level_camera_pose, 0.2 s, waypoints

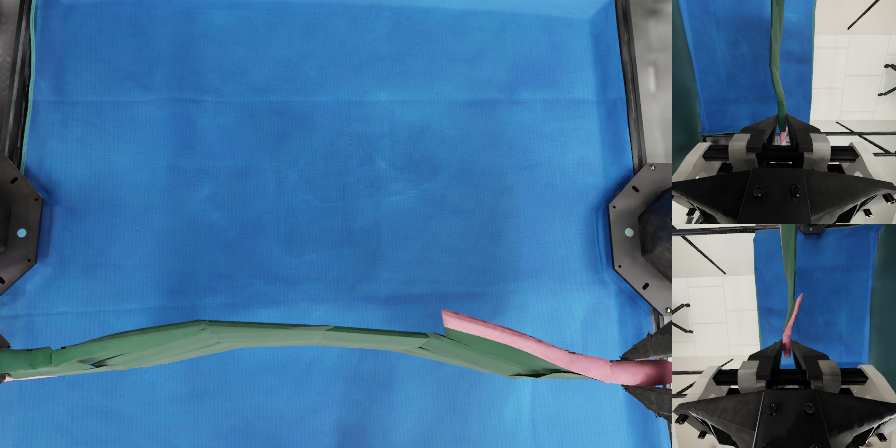R 178 327 -8, -42 91 2, 2 -1 100, 11. L -176 328 -2, 36 93 -2, -2 -1 -100, 11. Camera 792, 3 98 22, 100 -3 0
R545582248458591502502499600011 L456582250536593498498499400011

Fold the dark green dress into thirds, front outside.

R544582248458591502502499600000 L456582249536593498498499400000
